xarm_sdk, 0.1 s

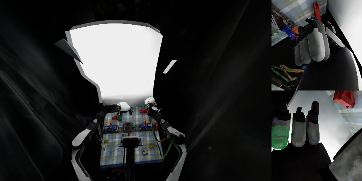R 639 -169 84, 2 36 -93, -100 -3 -3, 90, tips 48 137 67, 57 20 76, 27 85 -6, 44 78 -15, 57 75 -29. L 539 56 129, -51 -38 -77, 68 -73 -9, 90, tips 32 -132 74, 37 -16 84, 19 -77 4, 34 -75 -9, 48 -74 -22. Camera -47 -45 1183, 64 0 -77, -3 -100 -3
right.set_servo_cartesian([638.5, -168.6, 84.1, -178.2, 20.9, -87.8])
right.set_gripper_position(802)
right.move_thumb(47.7, 136.7, 67.0)
right.move_index(57.3, 19.9, 76.0)
right.move_middle(27.3, 84.9, -6.0)
right.move_ring(44.1, 78.3, -15.1)
right.move_little(57.3, 75.4, -29.1)
left.set_servo_cartesian([539.3, 55.8, 129.4, -173.3, 39.3, 47.3])
left.set_gripper_position(801)
left.move_thumb(31.7, -131.9, 74.2)
left.move_index(37.1, -15.8, 84.1)
left.move_middle(19.3, -76.6, 3.8)
left.move_ring(34.3, -75.4, -8.6)
left.move_little(48.1, -74.3, -22.3)

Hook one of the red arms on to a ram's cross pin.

right.set_servo_cartesian([643.6, -164.2, 74.2, -179.5, 21.1, -91.6])
right.set_gripper_position(850)
right.move_thumb(47.8, 136.4, 67.0)
right.move_index(57.3, 20.2, 75.9)
left.set_servo_cartesian([539.4, 55.8, 129.4, -173.3, 39.3, 47.4])
left.set_gripper_position(850)
left.move_thumb(31.8, -131.3, 74.2)
left.move_index(37.3, -16.4, 84.1)
